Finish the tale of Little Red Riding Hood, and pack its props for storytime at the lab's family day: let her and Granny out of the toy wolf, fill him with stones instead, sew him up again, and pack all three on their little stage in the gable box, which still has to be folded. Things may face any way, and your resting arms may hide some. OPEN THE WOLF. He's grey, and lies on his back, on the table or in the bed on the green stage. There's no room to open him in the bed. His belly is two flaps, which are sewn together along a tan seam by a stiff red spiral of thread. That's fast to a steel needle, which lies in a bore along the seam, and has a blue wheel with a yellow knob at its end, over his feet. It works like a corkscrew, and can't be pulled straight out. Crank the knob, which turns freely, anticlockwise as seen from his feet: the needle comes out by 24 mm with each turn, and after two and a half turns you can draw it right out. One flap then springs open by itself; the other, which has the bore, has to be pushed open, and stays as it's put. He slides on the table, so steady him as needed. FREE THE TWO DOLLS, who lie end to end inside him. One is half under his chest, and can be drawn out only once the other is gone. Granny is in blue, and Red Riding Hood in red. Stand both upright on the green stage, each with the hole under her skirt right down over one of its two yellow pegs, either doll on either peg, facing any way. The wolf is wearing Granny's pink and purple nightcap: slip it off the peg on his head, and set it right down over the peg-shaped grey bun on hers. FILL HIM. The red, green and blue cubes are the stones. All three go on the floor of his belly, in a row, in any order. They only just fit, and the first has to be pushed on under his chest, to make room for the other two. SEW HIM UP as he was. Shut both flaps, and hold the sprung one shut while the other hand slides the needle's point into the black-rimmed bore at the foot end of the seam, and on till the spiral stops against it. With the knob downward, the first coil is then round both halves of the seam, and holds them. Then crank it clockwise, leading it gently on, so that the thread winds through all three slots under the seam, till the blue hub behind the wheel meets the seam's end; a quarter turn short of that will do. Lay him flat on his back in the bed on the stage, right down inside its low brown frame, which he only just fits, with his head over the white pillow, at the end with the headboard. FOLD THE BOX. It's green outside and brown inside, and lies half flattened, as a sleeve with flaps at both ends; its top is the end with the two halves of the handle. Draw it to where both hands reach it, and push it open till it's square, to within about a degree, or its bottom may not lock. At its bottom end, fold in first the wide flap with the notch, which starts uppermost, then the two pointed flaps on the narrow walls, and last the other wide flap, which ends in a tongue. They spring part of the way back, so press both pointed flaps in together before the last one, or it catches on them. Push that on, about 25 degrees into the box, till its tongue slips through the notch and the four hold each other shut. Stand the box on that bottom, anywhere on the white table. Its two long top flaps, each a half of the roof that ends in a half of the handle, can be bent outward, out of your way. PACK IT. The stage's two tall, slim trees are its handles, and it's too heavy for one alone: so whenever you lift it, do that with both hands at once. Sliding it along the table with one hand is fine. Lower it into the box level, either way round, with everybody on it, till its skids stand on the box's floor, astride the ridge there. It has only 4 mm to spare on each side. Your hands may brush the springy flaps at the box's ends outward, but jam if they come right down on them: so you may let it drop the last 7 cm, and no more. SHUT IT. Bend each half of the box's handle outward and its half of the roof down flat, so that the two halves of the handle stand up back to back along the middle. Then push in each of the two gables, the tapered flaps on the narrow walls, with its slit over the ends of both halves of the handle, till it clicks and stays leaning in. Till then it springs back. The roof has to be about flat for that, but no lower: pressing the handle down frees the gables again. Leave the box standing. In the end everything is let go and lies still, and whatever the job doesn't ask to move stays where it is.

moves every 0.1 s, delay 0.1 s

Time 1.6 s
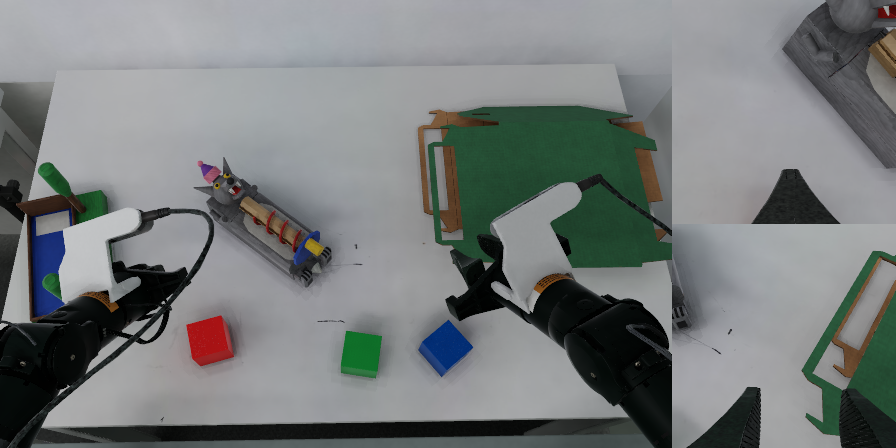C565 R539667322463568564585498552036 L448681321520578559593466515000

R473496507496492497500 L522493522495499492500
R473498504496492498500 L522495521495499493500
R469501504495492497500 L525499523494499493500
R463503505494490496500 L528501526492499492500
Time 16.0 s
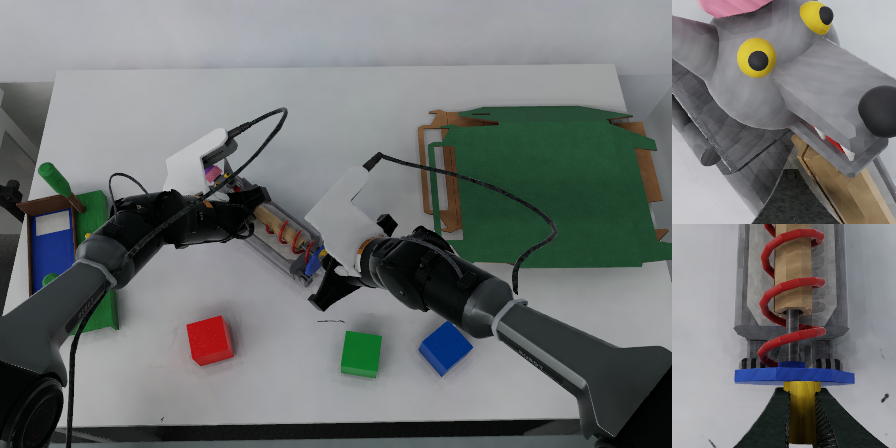C565 R499691329457583536563499578013 L470698346530587539586458529000

R512542492493498495490 L496522483490501503500
R515541494492499494490 L496521483490501503500
R516538494492499494490 L496521483491501503500
R516531492491499494490 L496521483491502503500
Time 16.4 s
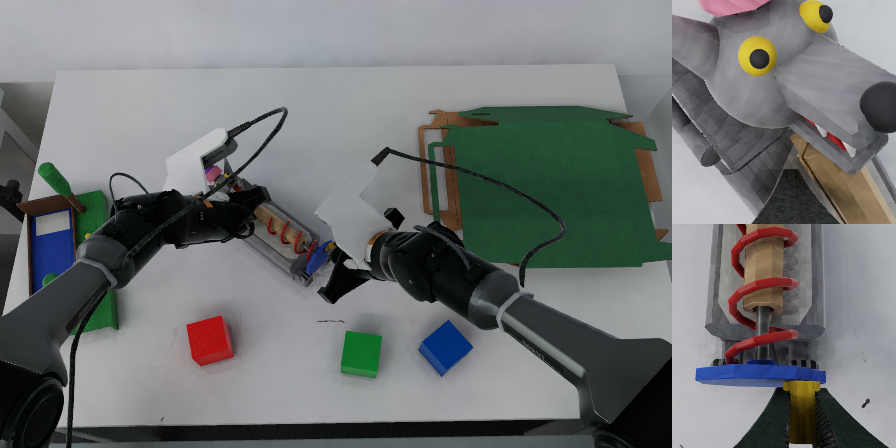C565 R502695332457582536563499578013 L470698346530587539586458529000

R515515491493498494490 L496522483491502503500
R516507490493498494490 L496521483491502503500
R516502490494498494490 L496521483491502503500
R516498489494499495490 L496521483491502503500
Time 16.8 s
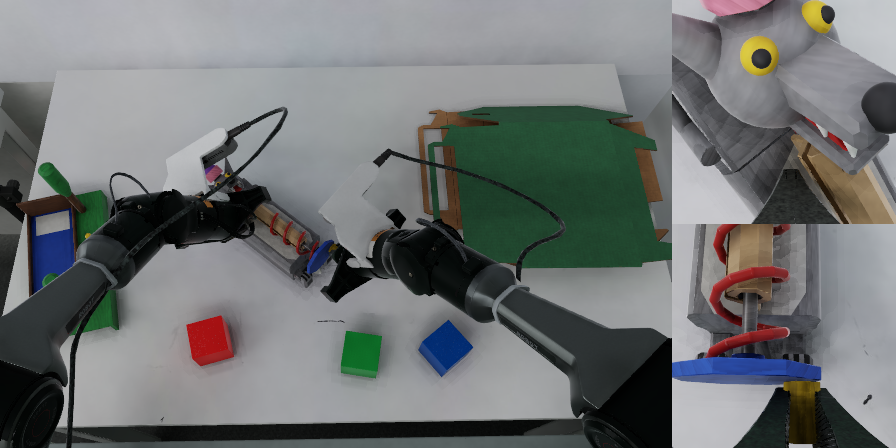C565 R502697333457583534562500578013 L470698346530587539586458529000

R514495486495499495490 L496521483491502503500
R512494484495499495490 L495522483491502503500
R509496481495499495490 L495522484491502503500
R507497479495499495490 L495522484491502503500
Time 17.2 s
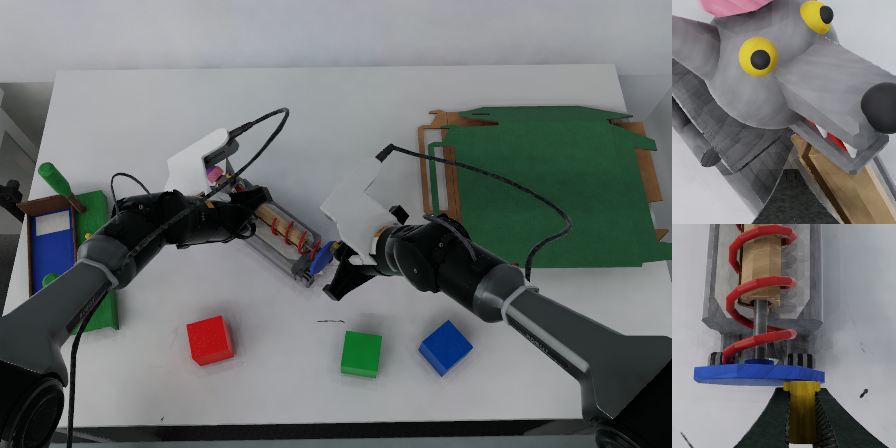C565 R503693331456584533562501579013 L470698346530587539586458529000

R505501477496499495490 L495521483491501503500
R503503475496499494490 L495521484491501503500
R503508475496499494490 L495521484491501503500
R504512473496499494490 L495521484491501503500
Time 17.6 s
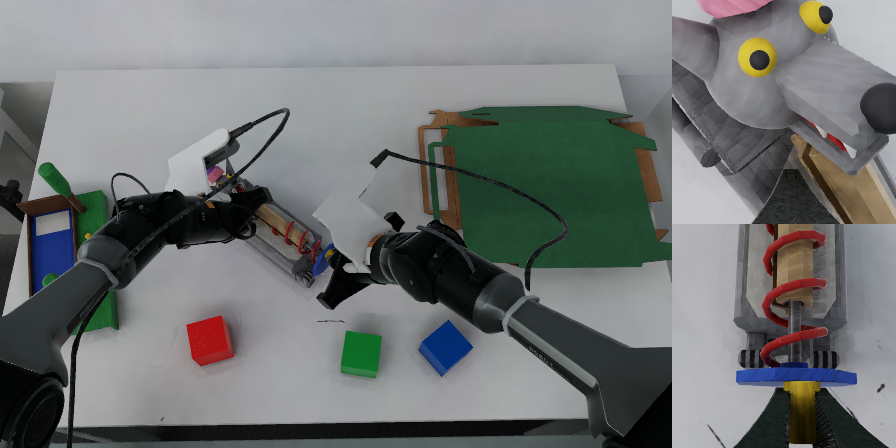C565 R501691328457584533562501579013 L470698346530587539586458529000

R505517473496499495490 L494522484491501503500
R506521475496499495490 L494521484491501503500
R508525478496498494490 L494521484491501503500
R510527481496498494490 L494521484491501503500
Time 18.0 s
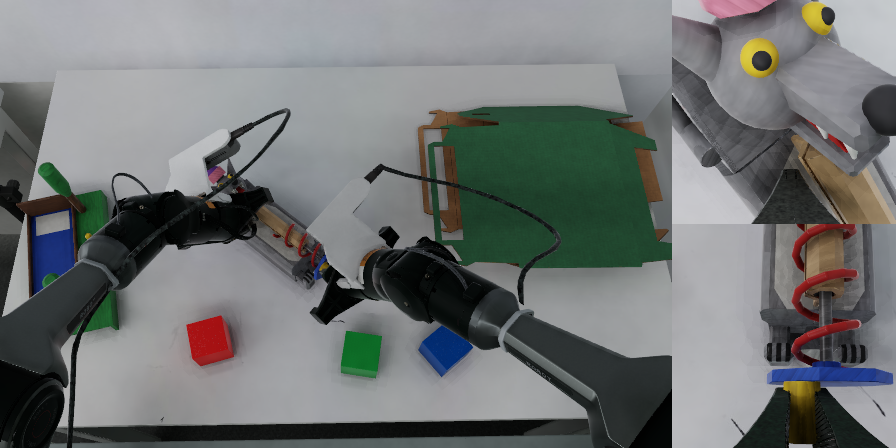C565 R499692323457584533562502578013 L471698346530587538586458529000

R513529485496498494490 L494521485491501503500
R516532488496499493490 L494521485491501503500
R519532491495499493490 L494521485491501503500
R522532495495499493490 L494521485491501503500
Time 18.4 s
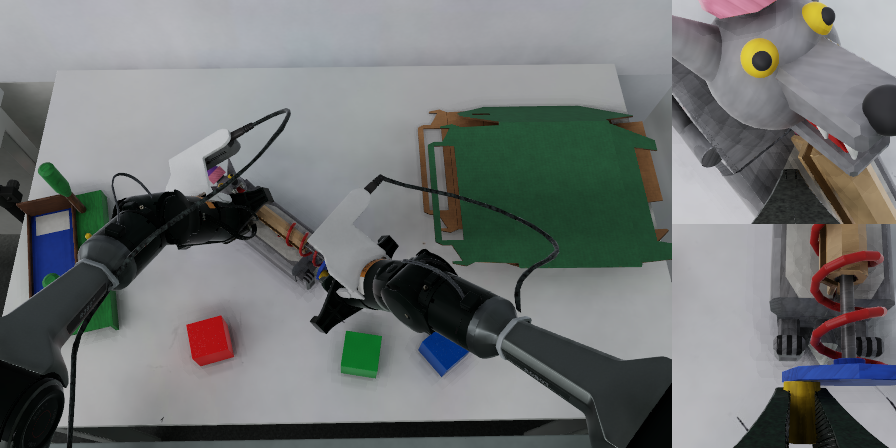C565 R499695322456583534562502578013 L471698346530587538586458529000

R526529499495499493490 L494521485491501503500
R529526502495500493490 L494521485491501503500
R529520504495501494490 L493522485491501503500
R529515504494502495490 L492522484491501503500
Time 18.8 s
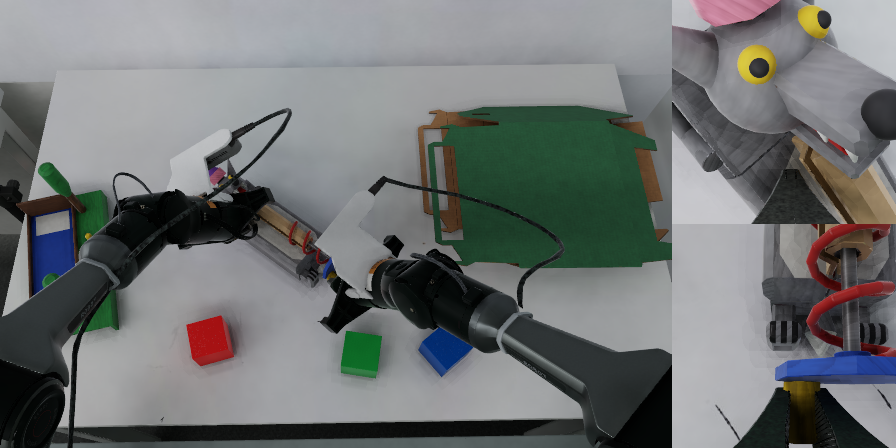C565 R502699324457584532559500581013 L471698346531587538586457528000

R527509503494503496490 L492522484491501503500
R526504503493504497490 L492522484491501504500
R523498500493505497490 L491521485492501504500
R519491499494505498490 L492519486492501503500
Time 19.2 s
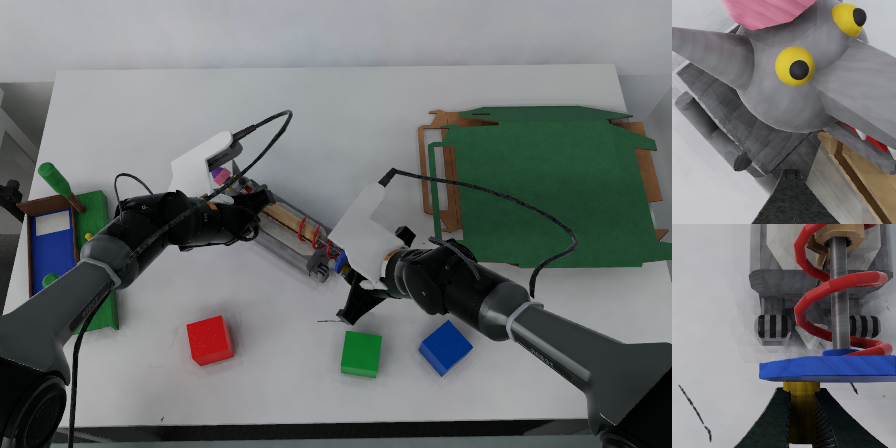C565 R507700326459586531557498582013 L471700345530588536586458529000

R512486496496504500490 L493514489494500502500
R507482494497504500490 L494512490494500502500
R501481493 L495507493496500502500
R497481492501502501490 L496503495
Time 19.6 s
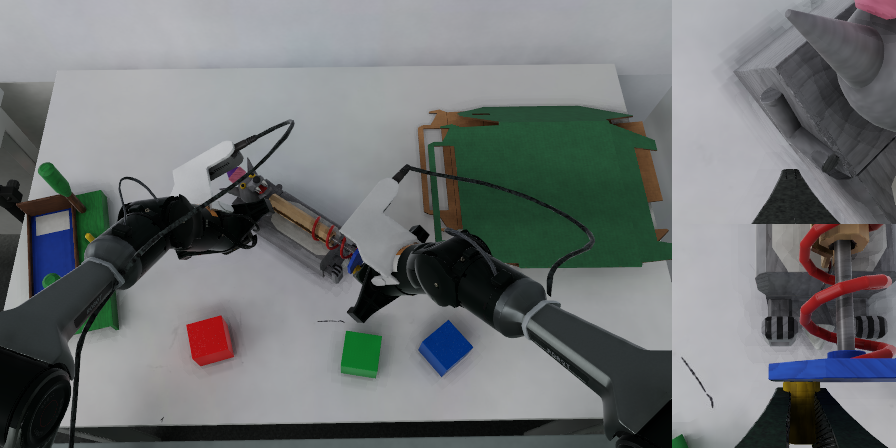C565 R511697325461588527560502580013 L470703343529590532587461530000

R496485492 L496503495
R496490492 L497502495
R497495491 L497502496
R497496490 L497502496
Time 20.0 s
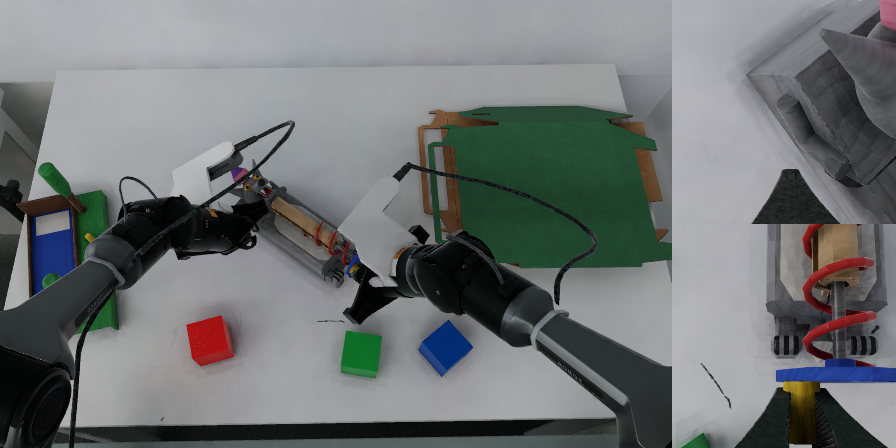C565 R509692323460587530561502579013 L470704343528590532587462530000

R498498492 L497502495
R499499494 L497502496
R500499496 L497502496
R500499496 L497502496
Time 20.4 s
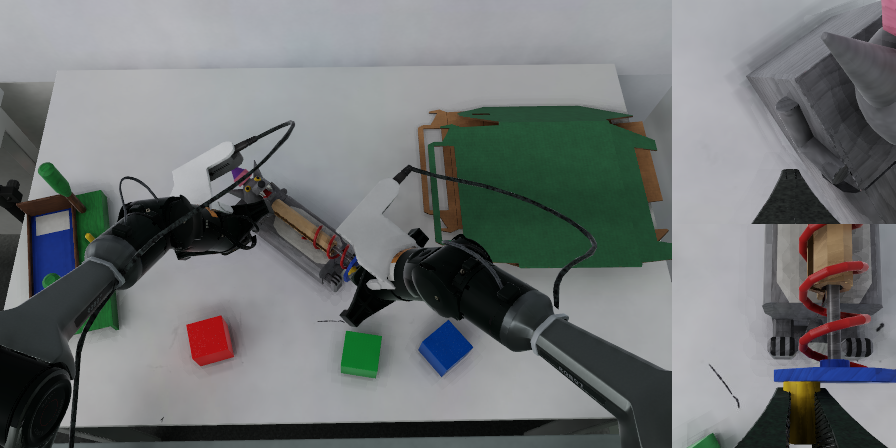C565 R509692322460587530563502578013 L470704343528590532587462530000

R500499496 L497502496
R500499496 L497502496
R500499496 L497501496
R500499496 L498501498
R500499497
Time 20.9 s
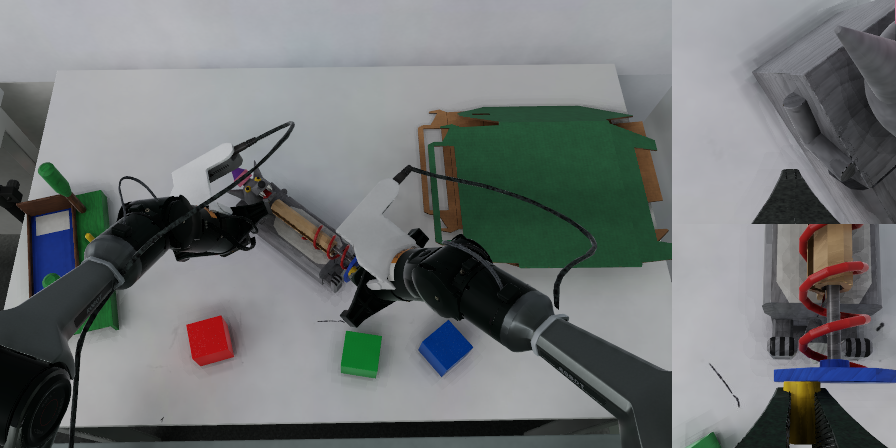C565 R509692322460587530563502578013 L469704342528591531588463531000

R500500497
hold
hold
hold
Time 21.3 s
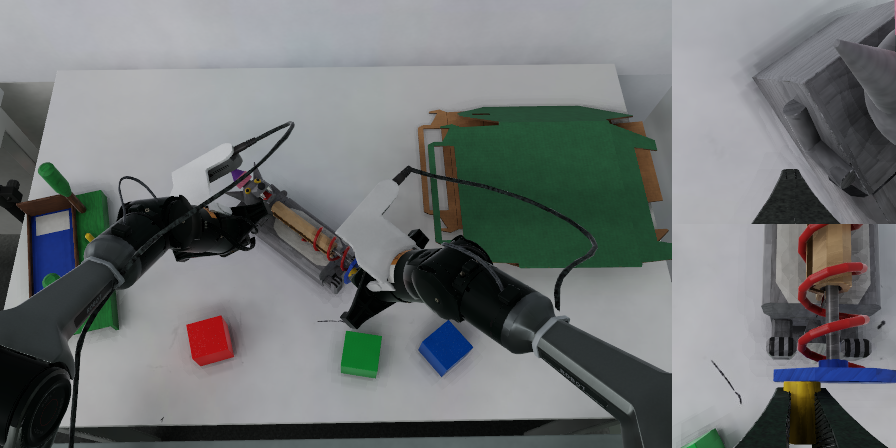C565 R509691321460587530562502578013 L469704342528591530588463531000

L500495500502500499500
L500491501503500499500
L500487501505500498500
L501483502506500498500
L501482503506500498500
L501482503506500498500
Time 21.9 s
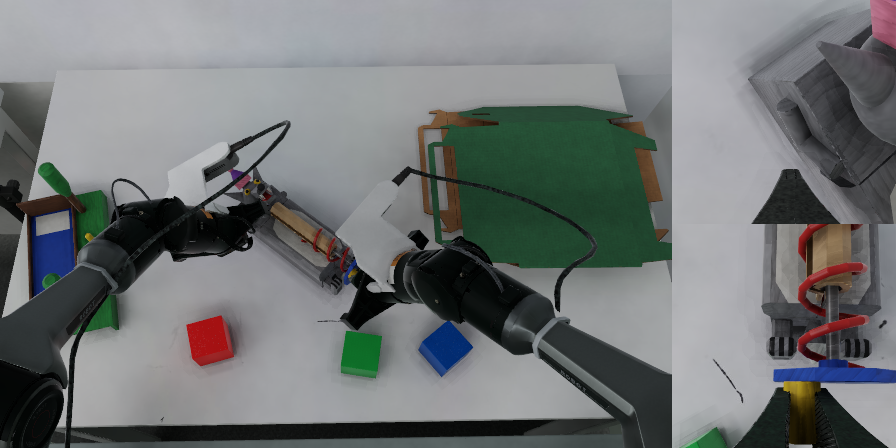C565 R509691321460587530562502578013 L469701342529590533587461530000

L508487504505500498500
L516492503504500498500
L514494503503500499500
L516495505503500499500
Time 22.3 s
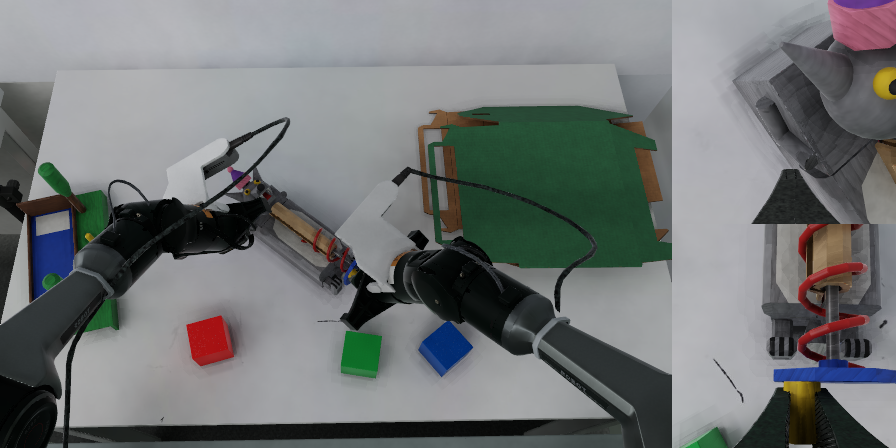C565 R509691321460587530562502578013 L470699342530589535587459529000

L516495506503500499500
L517496506503500499500
L513496506503500500500
L511496506503500500500
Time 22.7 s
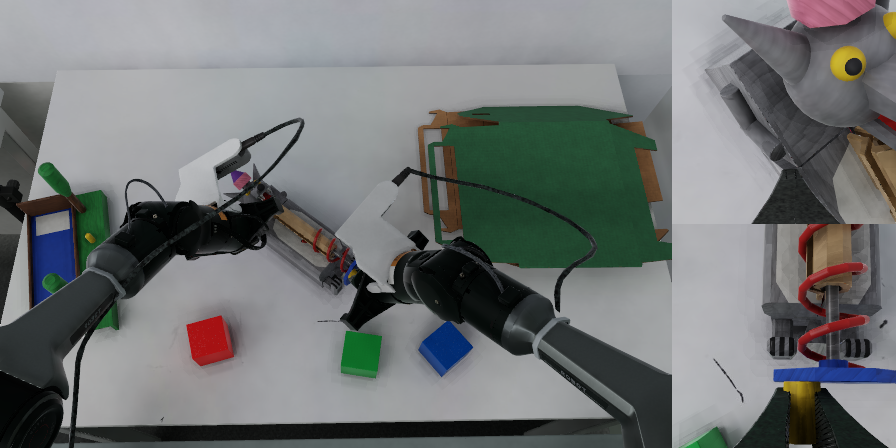C565 R509691321460587530562501578013 L474698341530589535586459530000

L511496506503500499500
L513496506503501499500
L513496506503501499500
L513496506503501499500
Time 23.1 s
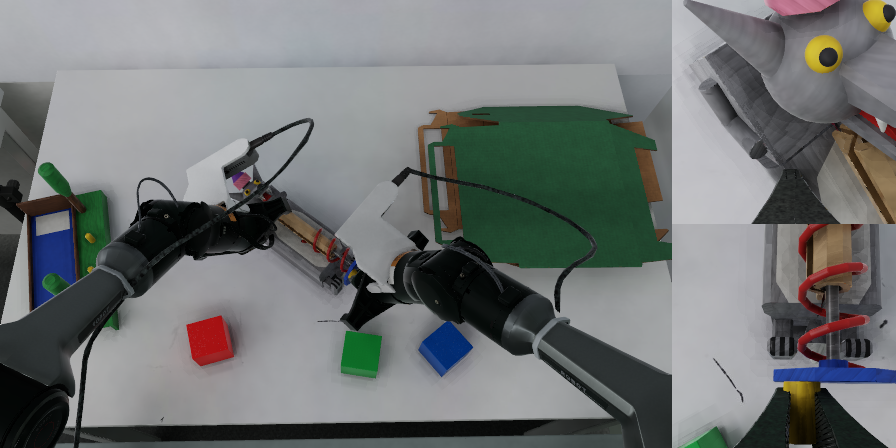C565 R509691321460587530562501579013 L477699342529589535586460530000

L510495506503500499500
L508495506504500499500
L506495505504501499500
L505495505504501500500
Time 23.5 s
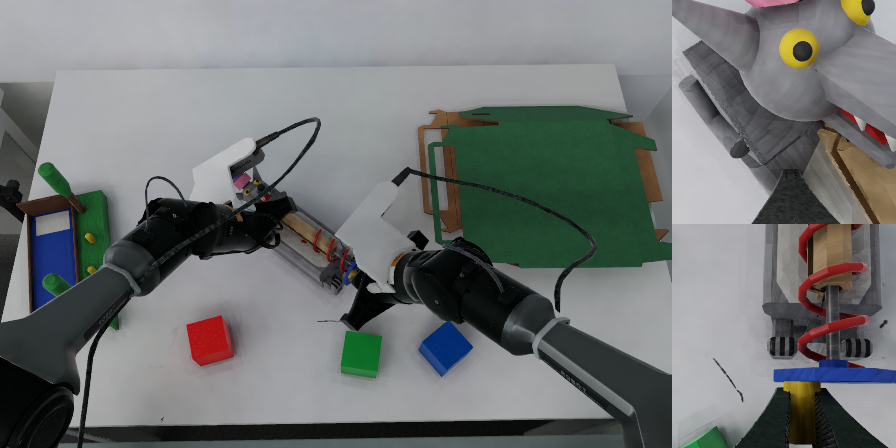C565 R509691321460587530562501579013 L478699342529589535586460531000

L505496505503501500500
L505496505503501499500
L505496505503501499500
L505496504503501499500
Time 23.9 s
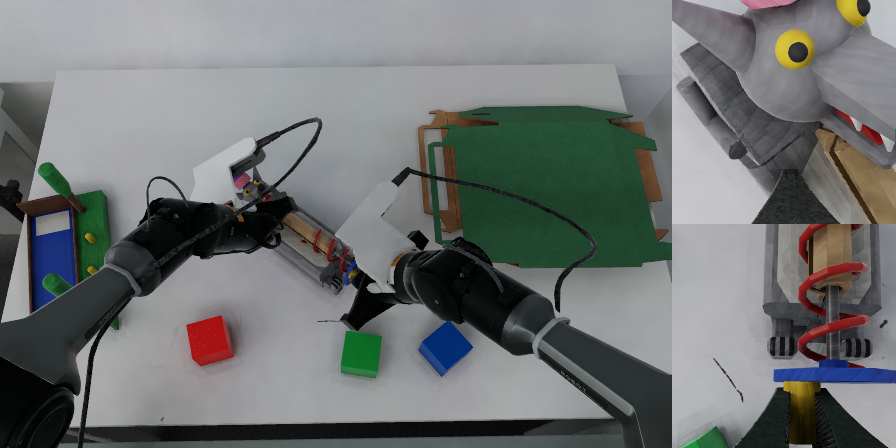C565 R509691321461587530562501579013 L478699342529589535586460530000

L505496504503501499500
L505496505503501499500
L505496505503501499500
L505496504503501499500
L505496505503501499500
L505496505503501499500
L505496504503501499500
L505496504503501499500
L505496505503501499500
L505496505503501499500
L505496505503501499500
L505496504503501499500
L505496504503501499500
L504496504
L504496504
L504496504
L504496504
L504496503
L503496503
L503497502
L502497502
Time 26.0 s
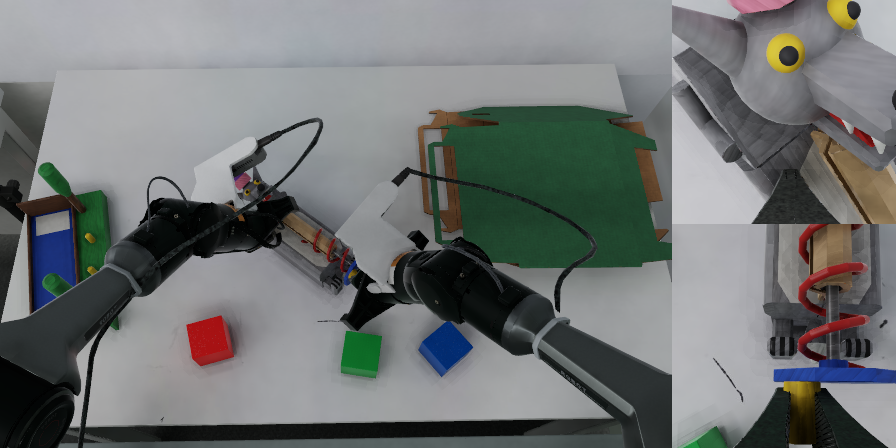C565 R509691321461587530562501579013 L479699342529589536587459529000

L502497502
L502497501
L502497501
L502498501
L502498501
L502497501
L502498501
L502498501
L502498501
L502498501
L502498501
L502498501
L501498500
hold
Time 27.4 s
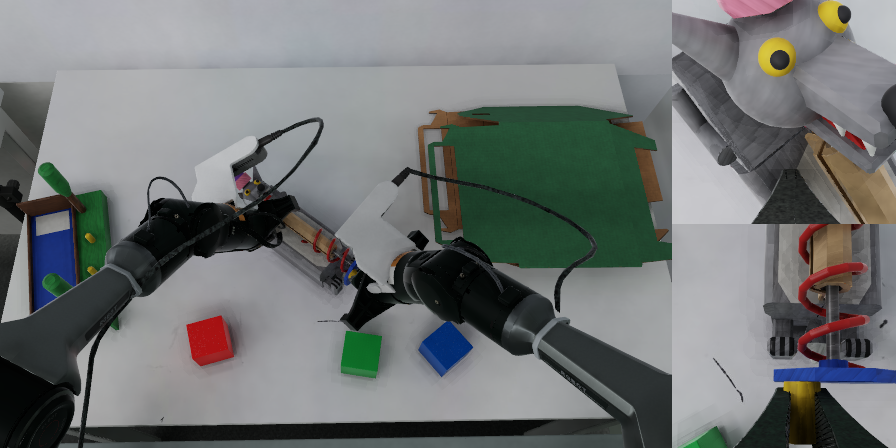C565 R509691321461587530562501579013 L479698343530588537586459529000

hold
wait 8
L501501500
L502502501
L502502501
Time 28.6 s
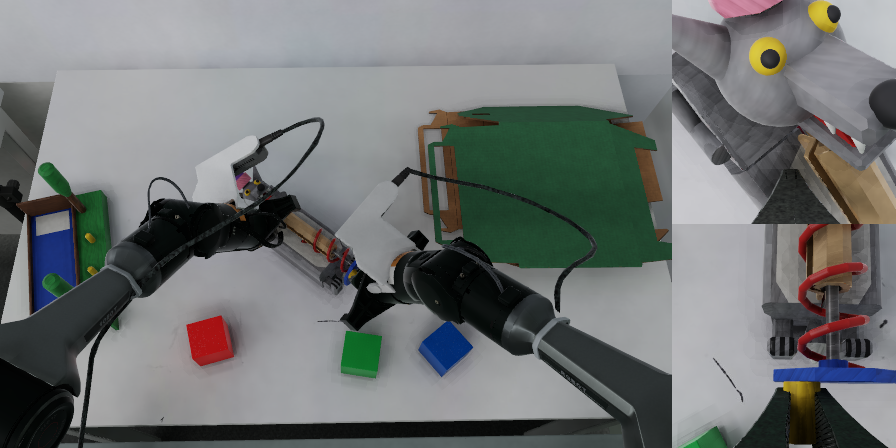C565 R509691321461587530562501579013 L480698343530588537586458528000

L503502502
L500507498497500501500
L498512494495500502500
L497516491493501503500
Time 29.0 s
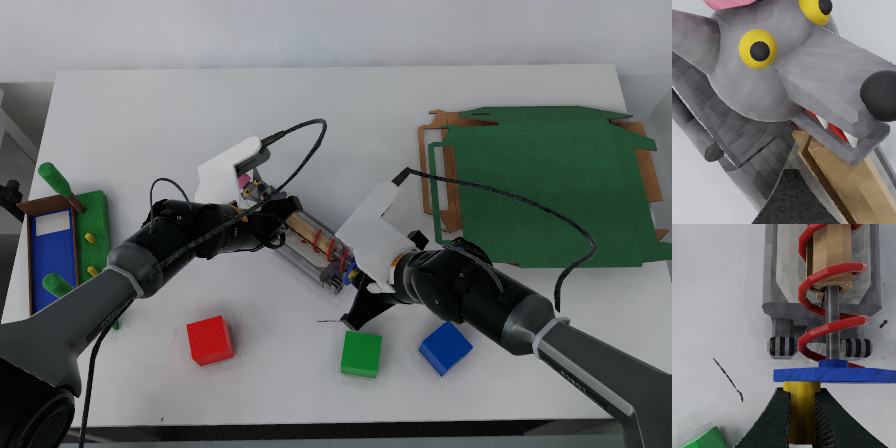C565 R509691321461587530562501579013 L480698343531588537586458528000

L496520488492501504500
L495522486491501505500
L495523485490501505500
L494526483489502505500
L494528482488502505500
L493530480487502506500
L492532478486502506500
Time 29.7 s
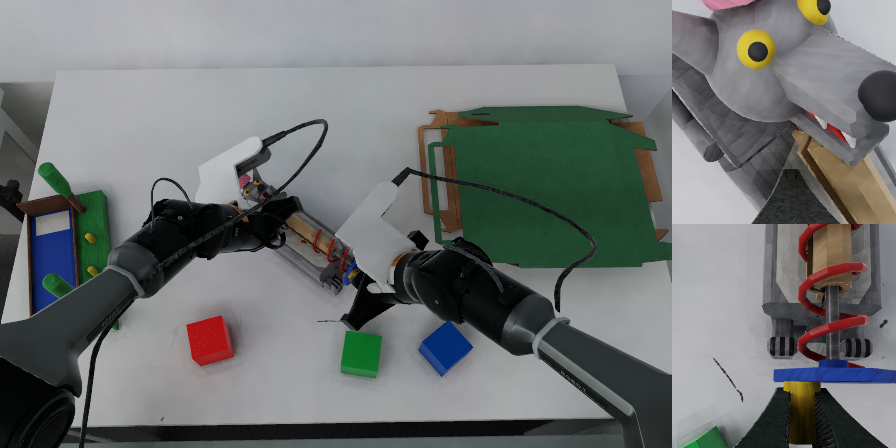C565 R509691321461587530562501579013 L480698343530588537587458527000

L492532477486502506500
L492532478486502506500
L492532478486502506500
L492531478486502506500
L492531478487502506500
L492531479487502506500
L492531479487502506500
L492532478486502506500
L492531478486502506500
R500509497 L491531478487502506500
R500518493499500498490 L492531478487502506500
R501522492 L492531479487502506500
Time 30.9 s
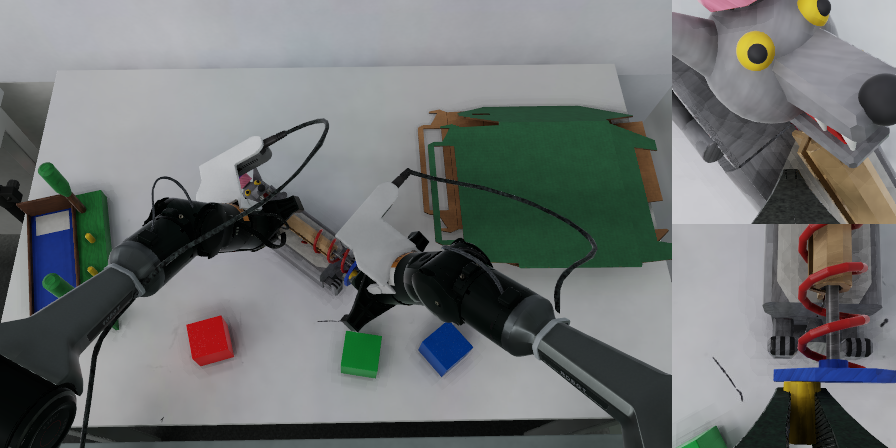C565 R509692321460587530562501579013 L480698342530588536587459527000

R502523493 L492531479487501506500
R505524496 L492531479487501506500
R508525499497501498490 L491531479487501506500
R511523502497500498490 L492531479487502506500
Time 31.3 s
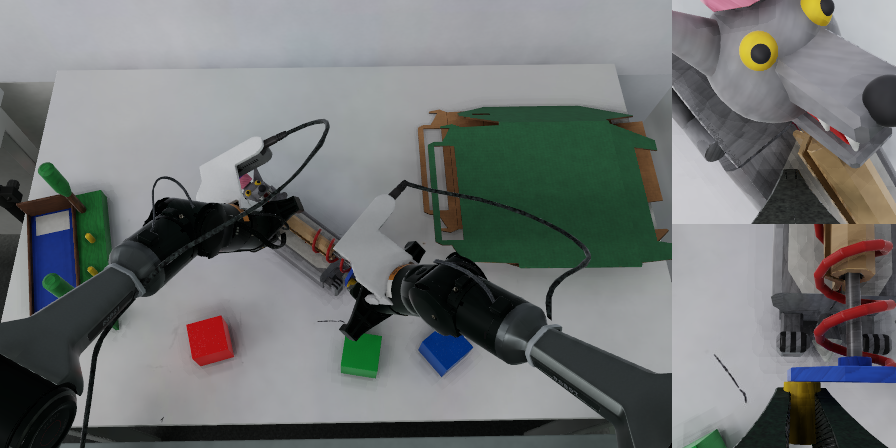C565 R509697320460586531561500579013 L480698342530588536587459528000

R515521505497500498490 L492531479487502506500
R518517507497500497490 L491531479487501506500
R520514509497501497490 L491531478487501506500
R521508509497501497490 L491531479487501506500
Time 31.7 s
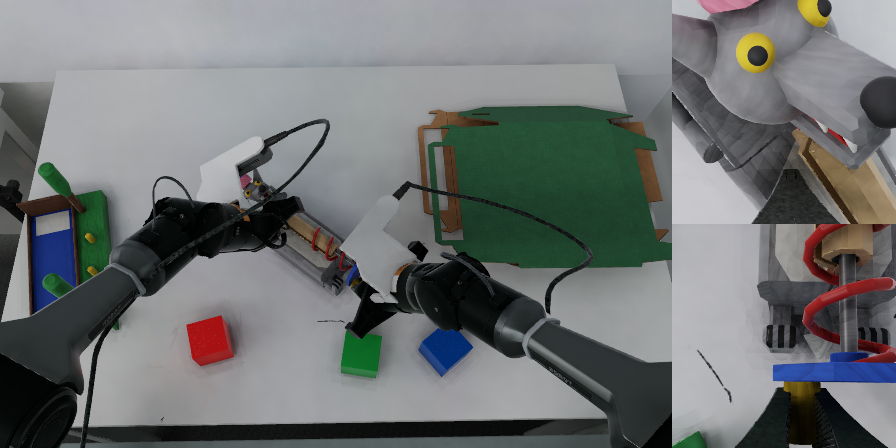C565 R510700322459586530560501580013 L481698342530588536587459528000

R521504509496502498490 L491530479487501506500
R518498508496503499490 L491530479487501506500
R516492506496504500490 L491529480488501506500
R513488503495505501490 L491529480488501506500
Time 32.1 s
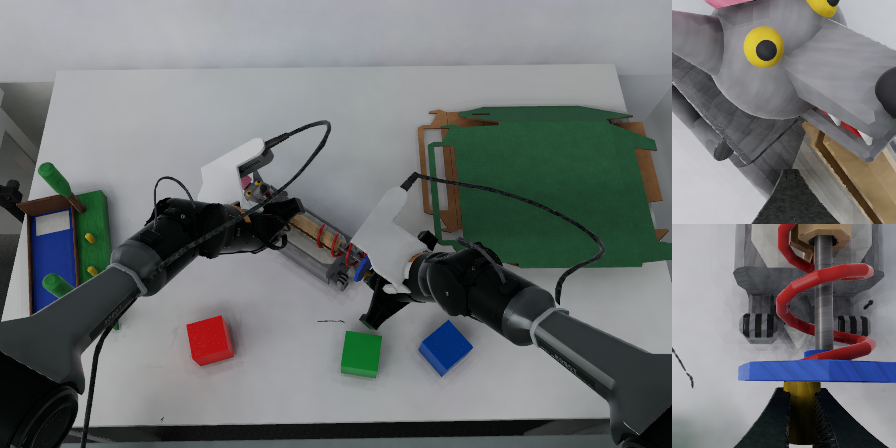C565 R515701325461587529557498582013 L481699342530589535587460528000

R511484501495505501490 L490529481488501506500
R508480499496505502490 L489529481488501506500
R504477497498505502490 L489529481488500506500
R500476495500505503490 L489529482488500506500
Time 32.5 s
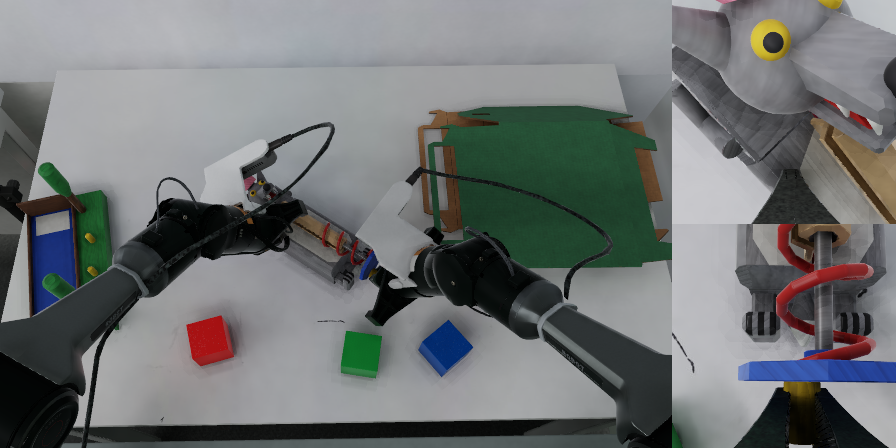C565 R516698324462589526557501582013 L482699341530589534588460527000

R497477494501506503490 L489528483489500505500
R494479493501505504490 L488529483489500506500
R494481494501504504490 L487529484489500506500
R495486495501504503490 L488527486490500505500
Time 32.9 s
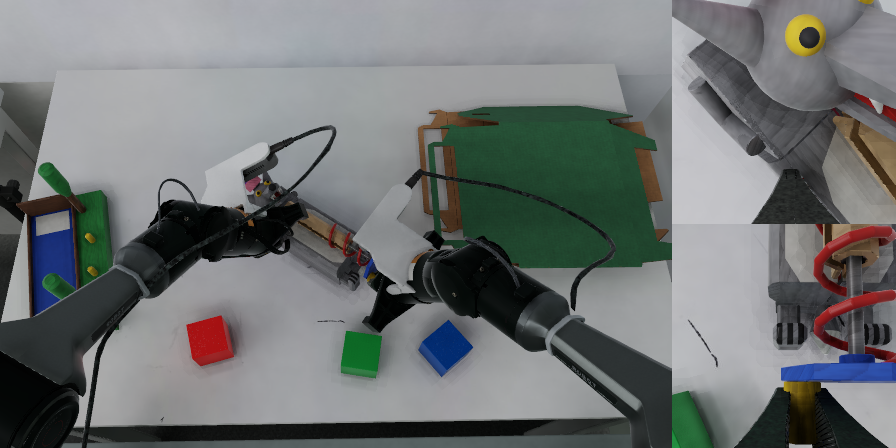C565 R515694321462588528559500581013 L482700340530590533588461527000

R497494496499503502490 L489524488491499505500
R497497495499503501490 L489523488491500505500
R496499493499502501490 L489523488491499505500
R495500491499502502490 L490523489491499504500
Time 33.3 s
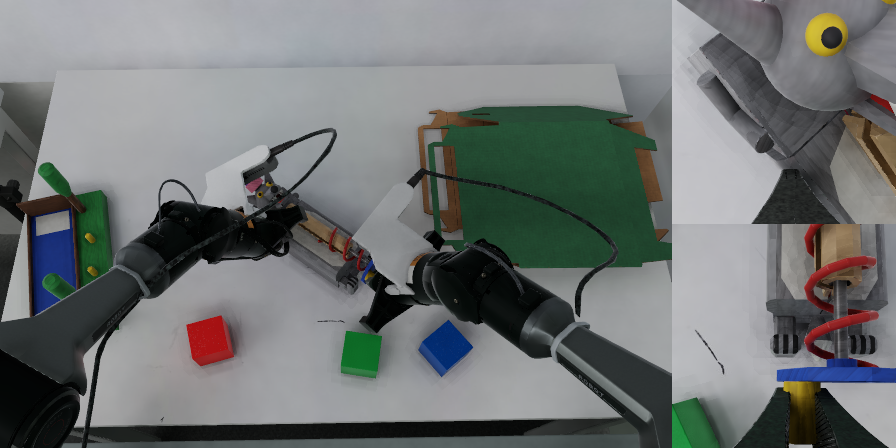C565 R514692321462587529560500580013 L481700339530590532588462527000

R495501492 L490523489491499504500
R496500494 L490523489492499504500
R497499495 L490523490492499504500
R498499496 L490523490492499504500
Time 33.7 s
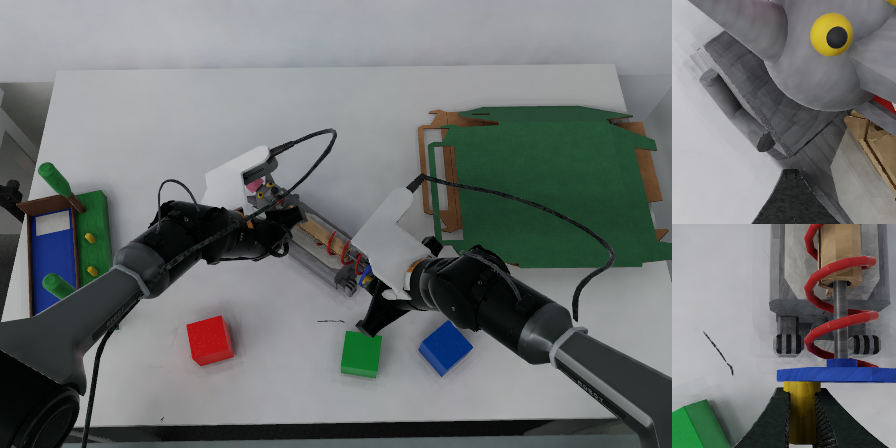C565 R514692319461587530562501579013 L481700339529590531588462527000

R498499496 L490523490492499504500
R498499496 L490523490492499504500
R498499496 L490523490492499504500
R498498496 L490523490492499504500
R498498497 L490523490492499504500
R498499497 L490523490492499504500
R499499497 L490523490492499504500
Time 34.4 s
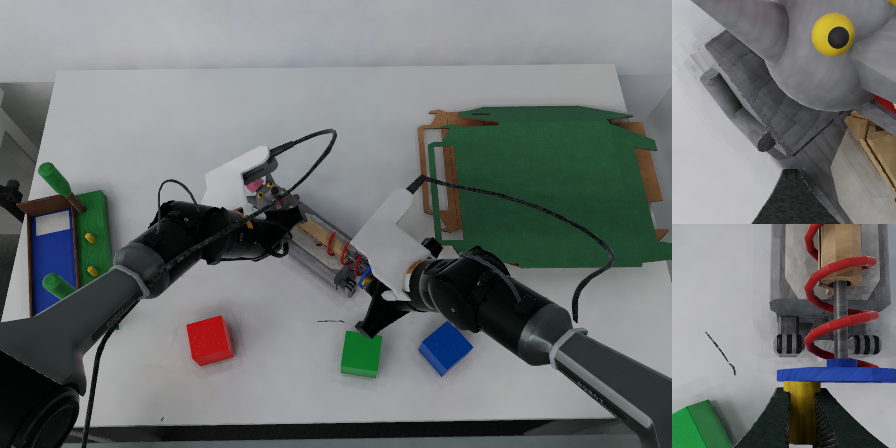C565 R514692319461587530562501578013 L481700339529590531588462527000

R500500498500500499490 L493511492495498502500
R501502499 L495502493497497500500
R501502499499499498490 L496500494497497500500
R500501501 L497498496499497499500
R499499502500499499490 L498495499502498499500
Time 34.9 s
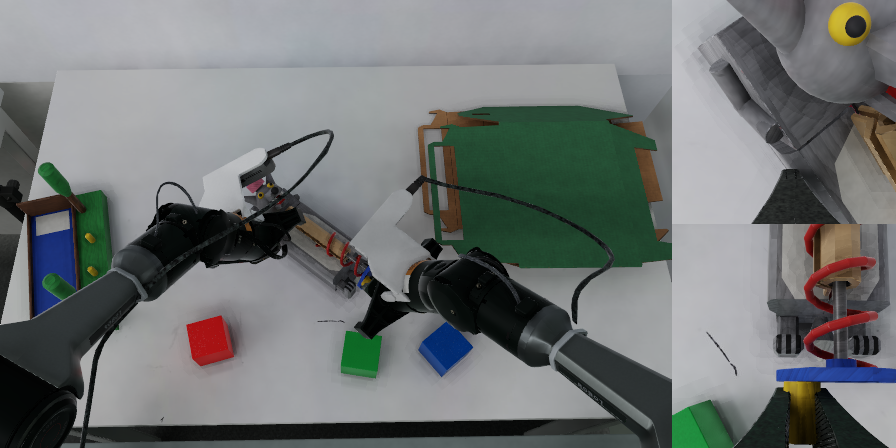C565 R513692319461587530562501578013 L481700338529590531588462529000

R497498502 L498493501503498499500
R496498503500500500490 L499492503504497499500
R497499503 L502495504503498499500
R498500502 L505498505
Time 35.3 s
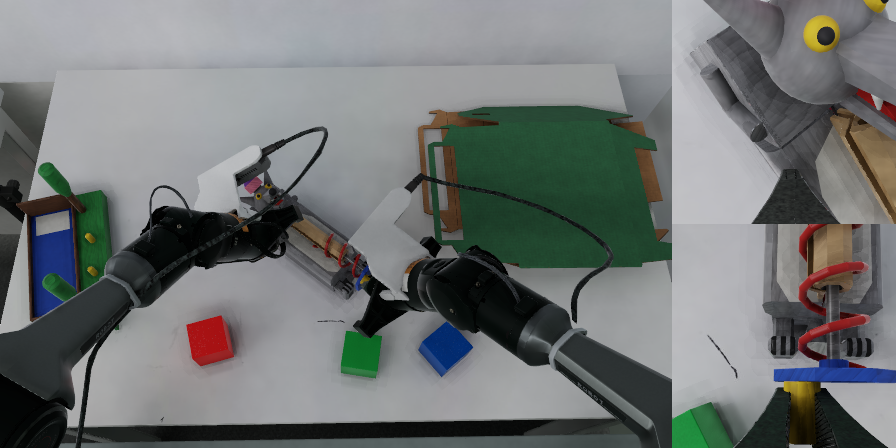C565 R513692319461587530562501578013 L480698338530589535586459530000

R498501502 L507501505502500500500
R498500502 L505501505
R498500502 L505502507
R498501502 L506502508
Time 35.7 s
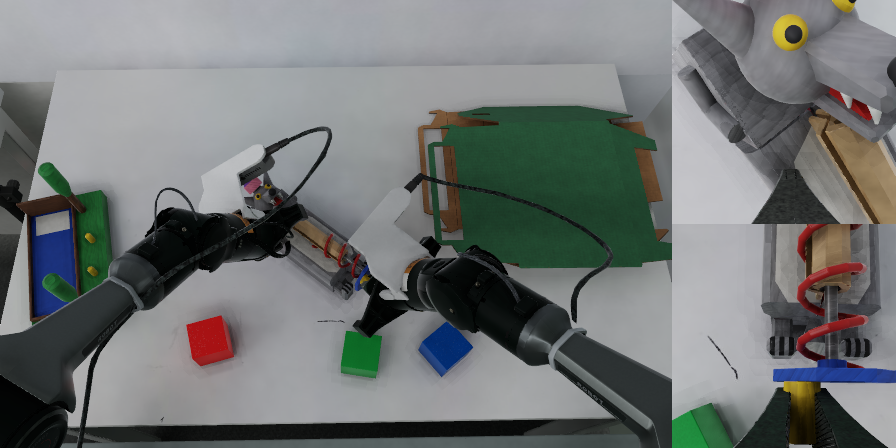C565 R513692319461587530562501578013 L482697339531588537586458529000

R498501502 L507502508
R498501502 L506501507
R498500502 L504501506
R498500502 L502502504
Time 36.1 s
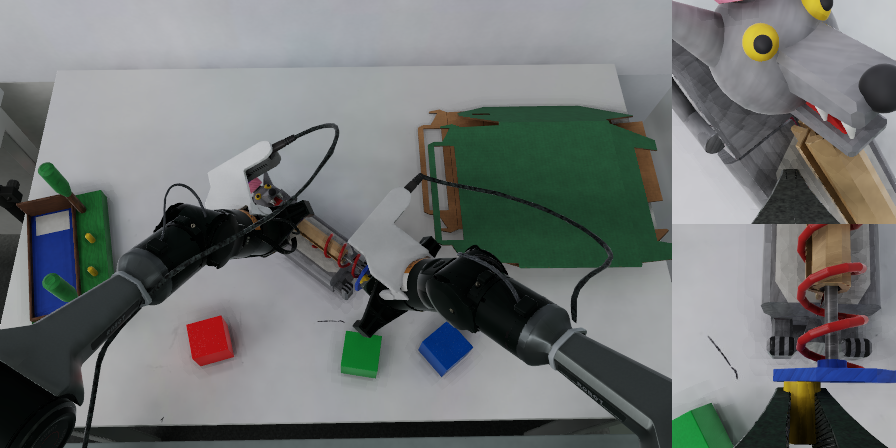C565 R513692319461587530562501578013 L484697340531588537586457529000

L500502503
L500502503
L500501503
L500501503
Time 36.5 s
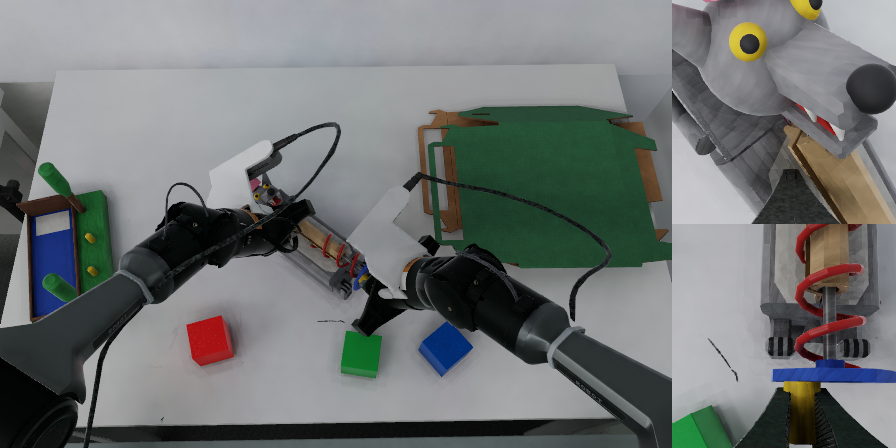C565 R512691320461587530562501578013 L484697341531588537586457529000

L500501503
L500501503
L500501503
L500501502
